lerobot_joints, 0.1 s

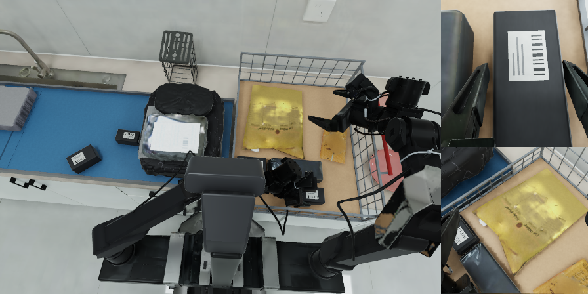R joints -8 85 -88 38 46 -35, 357 -255 350, 58 64 -50, 74 -67 -1, 106. L joints -69 151 -113 -2 -13 21, 188 -276 66, -2 -81 -58, -100 2 1, 62. Camera -41 2 936, 41 3 -91, 6 -100 0
{"right_j1.pos": -7.7, "right_j2.pos": 84.7, "right_j3.pos": -88.2, "right_j4.pos": 38.1, "right_j5.pos": 45.5, "right_j6.pos": -34.8, "right_grip.pos": 100, "left_j1.pos": -69.2, "left_j2.pos": 150.9, "left_j3.pos": -112.7, "left_j4.pos": -2.5, "left_j5.pos": -12.9, "left_j6.pos": 20.9, "left_grip.pos": 59}

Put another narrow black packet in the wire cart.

{"right_j1.pos": -7.7, "right_j2.pos": 84.7, "right_j3.pos": -88.2, "right_j4.pos": 38.1, "right_j5.pos": 45.5, "right_j6.pos": -34.8, "right_grip.pos": 100, "left_j1.pos": -69.4, "left_j2.pos": 151.1, "left_j3.pos": -113.5, "left_j4.pos": -1.5, "left_j5.pos": -13.0, "left_j6.pos": 21.0, "left_grip.pos": 58}
